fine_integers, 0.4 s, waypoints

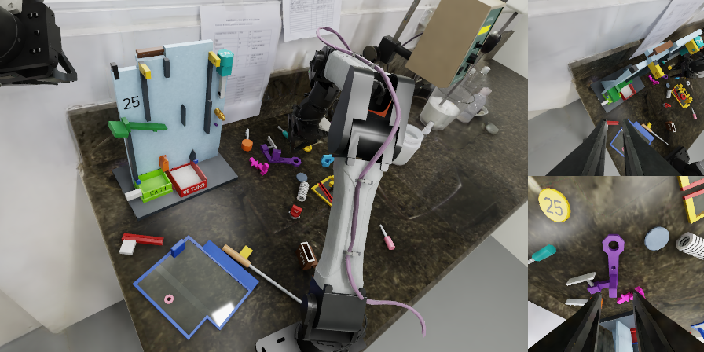R 426 -408 78, 7 14 -99, -94 34 -2, 33. L 384 57 341, 46 -43 -78, -32 -90 30, 17. Camera -34 6 597, 54 -41 -74, -41 -89 20
42587,-40842,7827,-17237,24523,1097,3303,38402,5677,34094,26194,-3263,7605,1685

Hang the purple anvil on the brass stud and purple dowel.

43810,-38988,7264,-16615,23956,2009,3372,38402,5683,34121,26197,-3280,7614,1616
